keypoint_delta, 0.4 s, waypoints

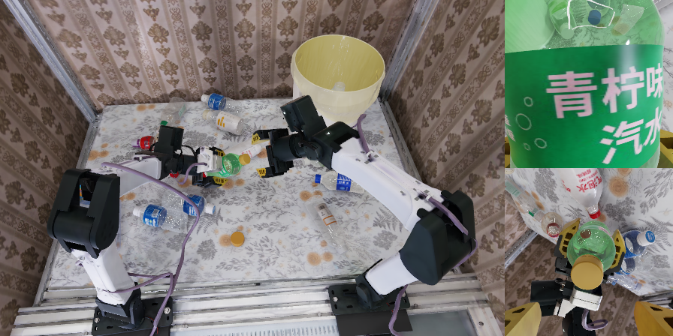R 3 625 440, -67 69 28, 18 52 -84, 63. L -100 747 478, 86 48 16, 1 31 -95, 58. Camera 860, -2 84 54, 100 2 0

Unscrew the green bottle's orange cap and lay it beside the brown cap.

R490493504492488504495498501 L496476501504478546503498468
